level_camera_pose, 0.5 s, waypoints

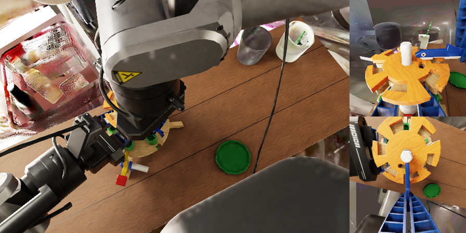R -33 521 178, 0 100 -2, 71 1 71, 5. L -85 587 233, 70 17 69, 70 0 -71, 24. Camera 878, 0 93 36, 100 0 0
R492630294500600498571501571005 L479647308570517569570500429024

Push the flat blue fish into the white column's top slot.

R491630295500600497570502571000 L479647308570517569570500429000
